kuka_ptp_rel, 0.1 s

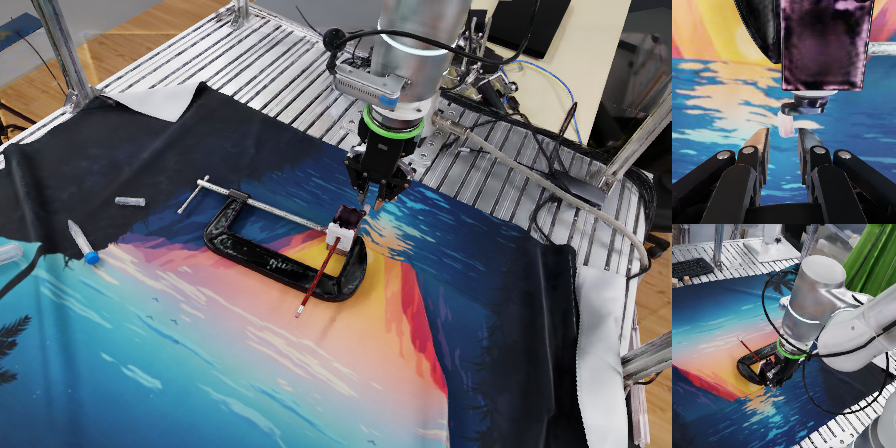R joints -4 -2 32 149 -1 61 23, 325 65 78, 1 1 -100, 12 -99 -1, 18. Camera 851 203 695, -57 -21 -79, -49 86 12

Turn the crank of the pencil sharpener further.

PTP_REL {A1 -0.30, A2 -0.09, A3 -0.28, A4 0.14, A5 0.04, A6 0.18, A7 -0.86}
GRIP(17.2)
